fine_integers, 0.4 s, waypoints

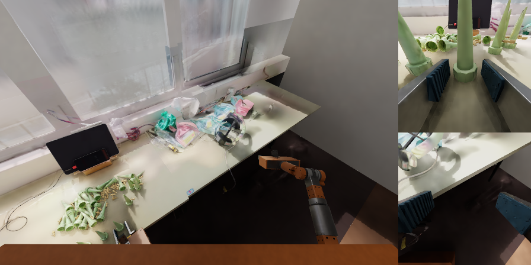R 605 -389 98, 75 0 -67, -1 -100 -1, 88. L 270 353 14, 75 63 -17, 64 -77 0, 43. Base. Camera 59 -1 841, 71 0 -71, 0 -100 0
60472,-38905,9842,-28632,275,-12796,8800,27021,35295,1376,-19898,-7249,-16720,4313,0,0,0

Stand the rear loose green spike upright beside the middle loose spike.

60474,-38907,9855,-28632,270,-12776,8800,27217,35209,3420,-20116,-7655,-16219,4404,0,0,-1
